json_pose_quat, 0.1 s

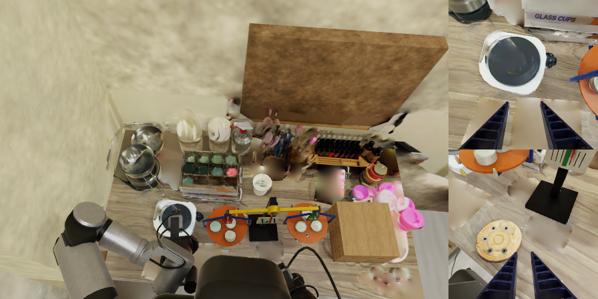R 225 -170 82, 63 45 -64, 58 -81 0, 21. L 311 154 132, 57 8 -82, 14 -99 0, 46. Camera 31 14 1301, 48 1 -88, 7 -100 2
{"right": {"position": [0.225, -0.170, 0.082], "rotation": [0.129, -0.862, -0.276, -0.404], "gripper": 0.021}, "left": {"position": [0.311, 0.154, 0.132], "rotation": [0.022, -0.951, -0.067, -0.302], "gripper": 0.046}}

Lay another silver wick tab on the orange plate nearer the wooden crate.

{"right": {"position": [0.215, -0.157, 0.071], "rotation": [0.137, -0.860, -0.289, -0.398]}, "left": {"position": [0.311, 0.154, 0.131]}}
